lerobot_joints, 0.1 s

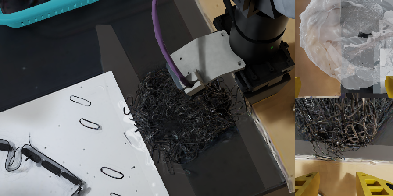R joints 9 90 56 -56 -2 -84, 251 -261 51, -1 2 -100, 100 6 -1, 38. L joints 12 76 98 -83 6 10, 275 347 309, 50 0 -87, 1 -100 0, 93. Camera -61 -3 889, 36 -15 -92, -38 -92 0
{"right_j1.pos": 9.3, "right_j2.pos": 89.9, "right_j3.pos": 55.8, "right_j4.pos": -56.2, "right_j5.pos": -1.5, "right_j6.pos": -83.8, "right_grip.pos": 41, "left_j1.pos": 12.0, "left_j2.pos": 76.1, "left_j3.pos": 98.0, "left_j4.pos": -82.6, "left_j5.pos": 6.2, "left_j6.pos": 10.1, "left_grip.pos": 100}

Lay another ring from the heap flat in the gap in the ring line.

{"right_j1.pos": 9.5, "right_j2.pos": 91.1, "right_j3.pos": 54.8, "right_j4.pos": -54.0, "right_j5.pos": -3.0, "right_j6.pos": -85.1, "right_grip.pos": 41, "left_j1.pos": 12.0, "left_j2.pos": 76.1, "left_j3.pos": 98.0, "left_j4.pos": -82.6, "left_j5.pos": 6.2, "left_j6.pos": 10.1, "left_grip.pos": 100}
